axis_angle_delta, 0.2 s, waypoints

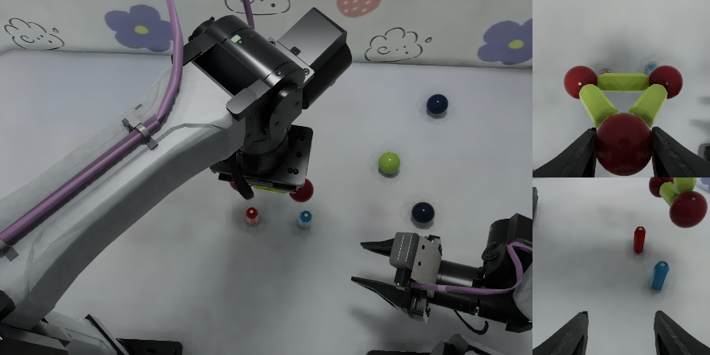R 145 -121 97, 26 89 -37, 96 -28 0, 43. L 238 18 192, 4 -4 -100, -15 -99 4, 35. Camera 48 1 721, 33 3 -94, 4 -100 -2

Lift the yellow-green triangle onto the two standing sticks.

right position: -0.1 0.0 0.0; rotation: 0.05 0.64 0.76 0.3; gripper: 4.4
left position: -0.5 -1.0 -0.7; rotation: 0.26 0.07 0.96 4.4; gripper: 0.0
